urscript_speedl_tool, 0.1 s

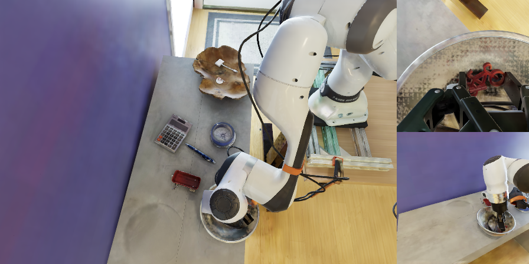R 140 900 181, 24 95 20, 62 0 -79, 51. Camera 937, 0 89 46, 100 0 0

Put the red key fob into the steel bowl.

speedl(in_tool([-0.002, 0.003, 0.001, 0.00, 0.00, 0.00]), a=5)
rq_move(223)
